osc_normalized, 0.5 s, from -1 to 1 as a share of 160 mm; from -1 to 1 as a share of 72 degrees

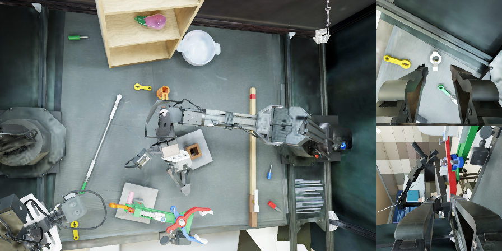R -138 30 163, -97 -22 -12, 10 7 -99, 18. L -198 395 84, 0 -1 -100, 89 46 0, 32. Camera -4 200 850, 6 -26 -96, -1 -97 26

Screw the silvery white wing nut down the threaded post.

[0.000, 0.000, 0.000, 0.000, 0.000, 0.000, 0.44, 0.014, -0.140, -0.290, -0.001, -0.005, -0.010, -0.05]
